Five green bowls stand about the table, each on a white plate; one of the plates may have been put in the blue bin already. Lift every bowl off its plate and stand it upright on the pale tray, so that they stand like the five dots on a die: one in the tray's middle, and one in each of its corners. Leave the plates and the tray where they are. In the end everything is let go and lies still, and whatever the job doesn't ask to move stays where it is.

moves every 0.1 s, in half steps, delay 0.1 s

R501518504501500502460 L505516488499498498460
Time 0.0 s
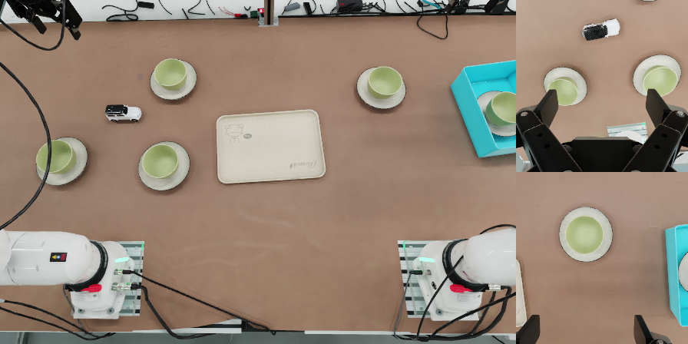C572 R624651396498600499600502498089e637590278 L376657392494600493598504479088e377589277

R502536508501500502460 L510532475501498496460
R502560516501500504460 L516554458500496494460
R503576520502500506473 L524568444502494493472
R503576520502500506489 L526564435504492491487
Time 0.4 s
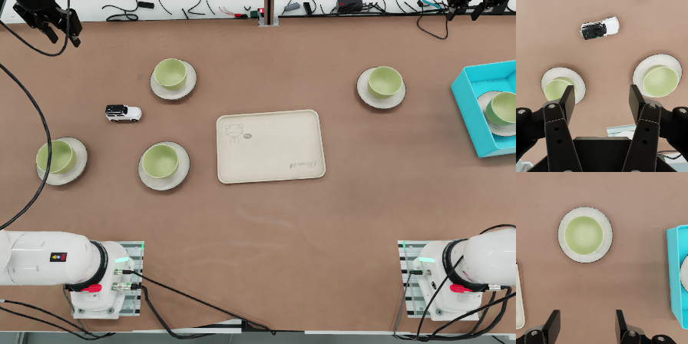C572 R624656397498600499600502498052e637590279 L376662391495599491598503479053e377589276

R501578520500500508500 L528564426506490490500
R499578521501498510500 L529562422506490490500
R499580521501498512500 L530564419506490490500
R498562517503498510500 L525548433506490492500
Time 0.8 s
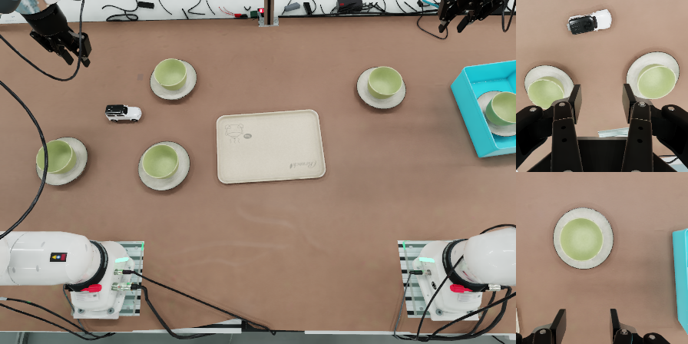C572 R625668400497600499600503497045e637591282 L379674383498600491598500481045e377588270

R498564517503498510500 L527548433506490492500
R497566519503498510500 L527552433506490492500
R497574521503498512500 L530560428508490490500
R498560517503498510500 L527548439506490492500
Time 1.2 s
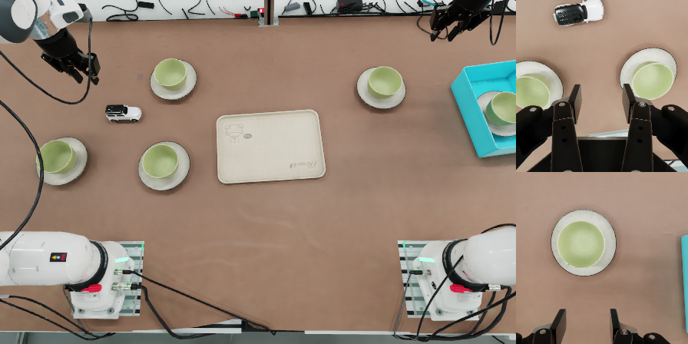C572 R626679402495600499600505498045e637592285 L382683376502600492599497484045e377587264

R501566518501500510500 L527548437506490492500
R499568519501500510500 L528550436506490492500
R498576523503500512500 L531558432508490490500
R497562519503498510500 L526546441506492492500
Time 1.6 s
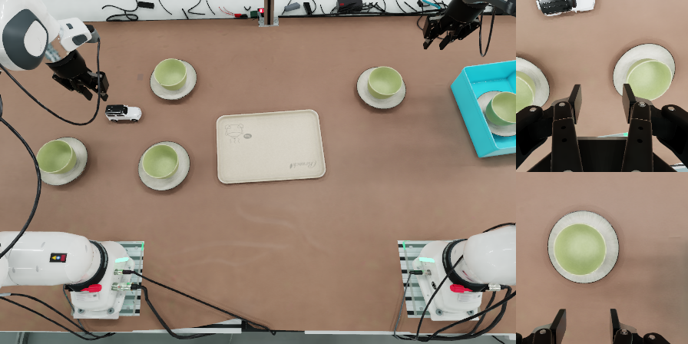C572 R626689404493600499600507497045e637594289 L385693368505600492599494486045e377587259

R499564519503498510500 L525548437506490492500
R497566521503498510500 L527548437506490492500
R498574523503498512500 L530556434508490490500
R499560519503500510500 L524542444508490492500
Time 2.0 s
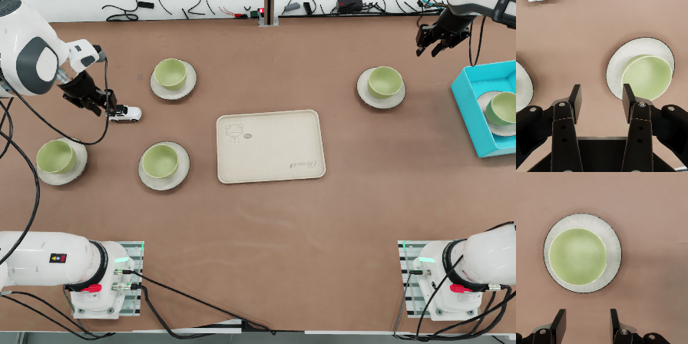C572 R626700407490600499599510498045e637596293 L388702361508599493599491489045e377587256

R499566521503500510500 L524546444508490492500
R500568523503500510500 L526548443508490492500
R499576525503498510500 L529558440508490492500
R499562521503498510500 L523546448506492492500
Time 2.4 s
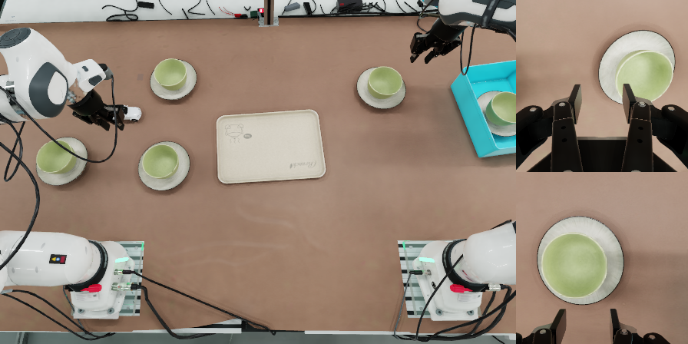C572 R627711409488599499599512498045e638599299 L390712354512599495599488492045e377587253

R499566521503500510500 L524550450506492492500
R498568523503500510500 L525554454506492492500
R497570526503500510500 L525560456508492492500
R496560524503500510500 L523552463506494492500
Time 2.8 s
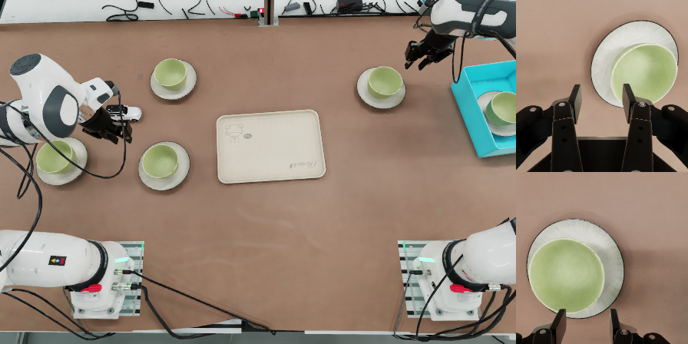C572 R627722411486599499599514497045e638603304 L393721348515599496599485496045e377587253

R496552524502498508500 L519550472505498495500
R495542526502498508500 L515546486
R493534527504498507500 L515544494
R493528527504500507500 L512542497
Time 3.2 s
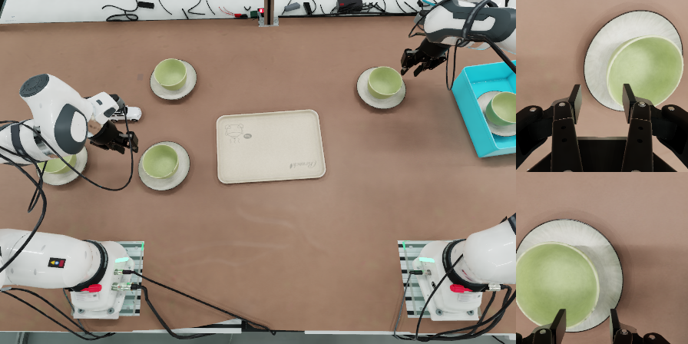C572 R628731412485599499599515498045e638606309 L396728344517599499599483498045e377587254

R492524525504500507500 L512538497501500496500
R492518523504500507500 L510532497
R492516523504500507500 L508526498
R491514521504498507500 L506524498
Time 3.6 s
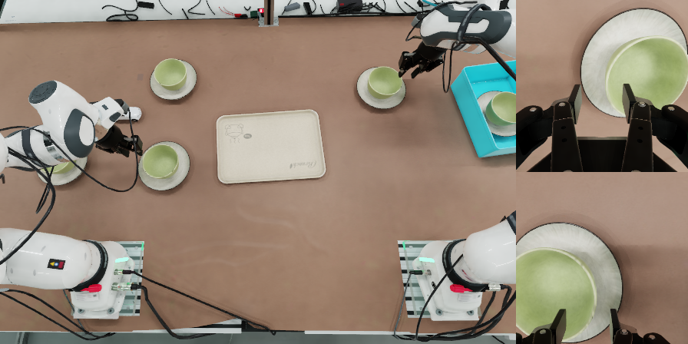C572 R628735413484599499599516497045e639608311 L397734343518598498598482499045e377587260

R493514521502498508500 L506522498
R493514521502500508500 L505522497
R493508521502500508500 L505516497
R493504519503500505500 L503510497
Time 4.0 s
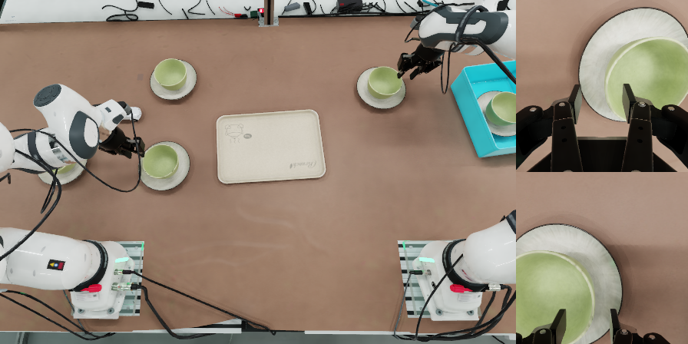C572 R628738414484599499599516498045e639610312 L398737343518598498598482499045e378587263

R490500517503500505500 L501504498
R490498515503498505500
R492496515503498505500
R492496515503500505500
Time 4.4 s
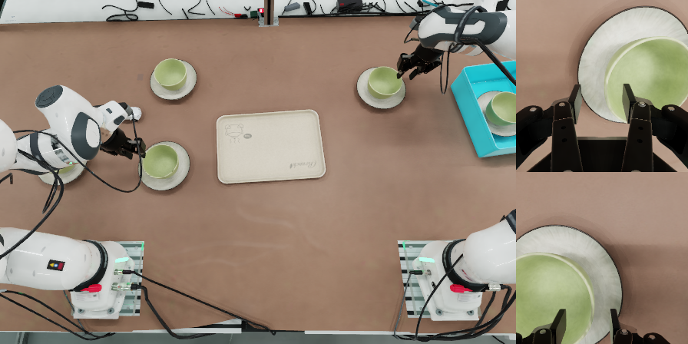C572 R628738414484599499599516498045e639610313 L398737343518598498598482499045e378587264

R493498514
R496500509
R499502504
hold
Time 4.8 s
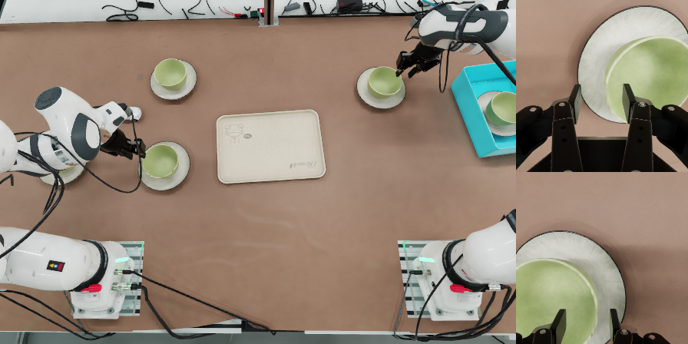C572 R627738416482598500598518498045e639611313 L398738343519598499598481498045e378587264

hold
hold
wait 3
R499516496 L506516498
R497530495 L509530495
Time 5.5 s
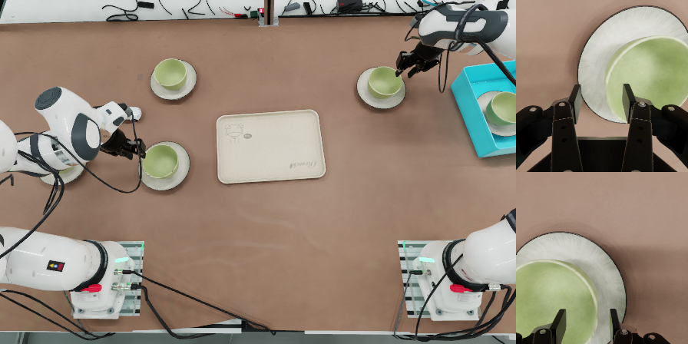C572 R627738416481598500598519498045e639611314 L398738343519598499598481498045e378587264

R496540493 L511542493
R495544491 L509548494
R497540488 L505546497
R497532488 L504542499
